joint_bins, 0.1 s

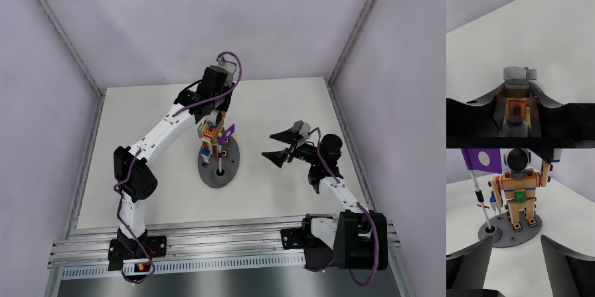R joints -5 61 22 38 -66 -1, 277 -174 204, 49 87 0, 87 -49 -1, 76. L joints -41 116 118 -37 -14 -6, 447 -24 254, 76 -34 -56, -43 -90 -4, 31. Camera -179 4 974, 50 -2 -86, -6 -100 -1

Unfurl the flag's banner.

128 128 128 128 128 128 205 128 128 129 128 123 122 73
